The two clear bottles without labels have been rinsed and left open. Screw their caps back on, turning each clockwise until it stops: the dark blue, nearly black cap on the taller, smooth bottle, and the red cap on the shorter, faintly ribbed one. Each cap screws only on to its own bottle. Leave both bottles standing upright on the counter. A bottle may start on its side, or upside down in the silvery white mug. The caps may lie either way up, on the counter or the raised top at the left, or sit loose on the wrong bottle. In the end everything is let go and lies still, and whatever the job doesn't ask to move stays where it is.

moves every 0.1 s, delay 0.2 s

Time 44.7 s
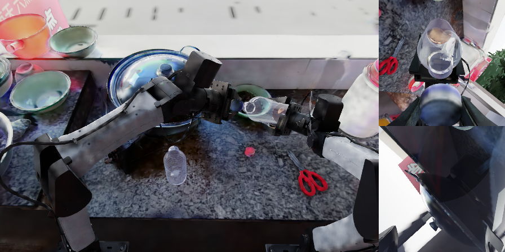C553 R559650385432529568471574440076 L531623366572558539521429567034

hold
L505505503498499500508
L510510507497499500500
L518518513496498499500
L525520517495497498500
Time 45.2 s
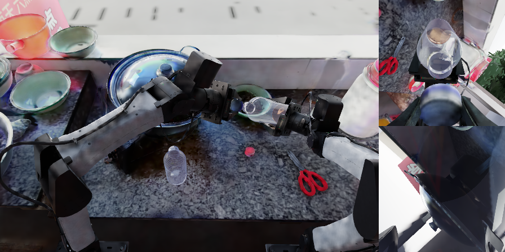C553 R559650385432529568471574439076 L531625366571559538522430568034

L527514516497497497500
L527507514499498496500
L522500510501499496500
R498494500 L519505508
